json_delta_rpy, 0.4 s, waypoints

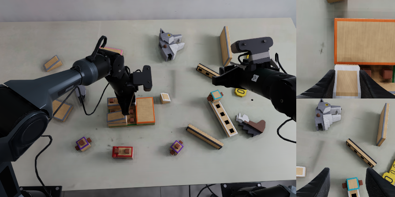R 324 -244 232, 69 12 -72, 17 -99 0, 42. L 321 35 62, 1 -22 -98, -100 -5 0, 30. Camera 4 0 717, 44 -3 -90, -2 -100 2

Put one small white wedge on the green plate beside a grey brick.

{"right": {"position": {"x": -0.1, "y": -0.4, "z": -0.3}, "rotation": {"roll": 0.0, "pitch": 0.4, "yaw": 0.7}, "grip": 0.44}, "left": {"position": {"x": 1.2, "y": 3.2, "z": -4.9}, "rotation": {"roll": -0.5, "pitch": 0.4, "yaw": 0.8}, "grip": 0.00}}
